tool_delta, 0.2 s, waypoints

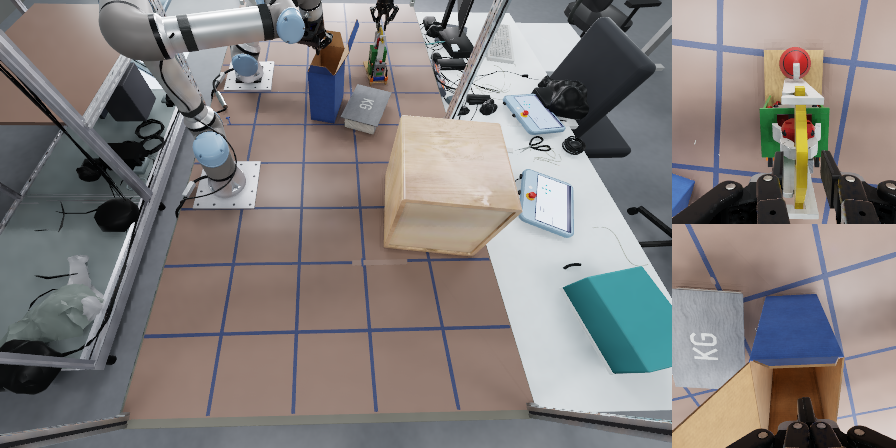R -58 631 1112, 8 93 37, -97 -1 23, 0. L 237 746 1524, 0 100 0, 99 0 13, 31. Camera 993, 2 87 49, 100 -2 0

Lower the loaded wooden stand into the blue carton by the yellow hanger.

R500500500 L499500503500500500470
